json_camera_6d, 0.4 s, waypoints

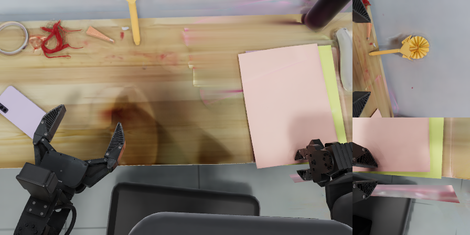R 302 118 813, 0 18 98, 13 98 -18, 24. L -152 -17 648, 29 -85 43, 95 30 -5, 108. Camera 846, 0 -18 -98
{"right": {"position": [0.302, 0.118, 0.813], "rotation": [0.991, -0.132, 0.023, 0.134, 0.975, -0.175], "gripper": 0.024}, "left": {"position": [-0.152, -0.017, 0.648], "rotation": [0.082, -0.428, -0.900, 0.953, 0.297, -0.054], "gripper": 0.108}}

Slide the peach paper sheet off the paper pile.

{"right": {"position": [0.301, 0.120, 0.820], "rotation": [0.991, -0.135, 0.024, 0.137, 0.975, -0.178], "gripper": 0.023}, "left": {"position": [-0.152, -0.017, 0.648], "rotation": [0.082, -0.428, -0.900, 0.953, 0.297, -0.054], "gripper": 0.108}}
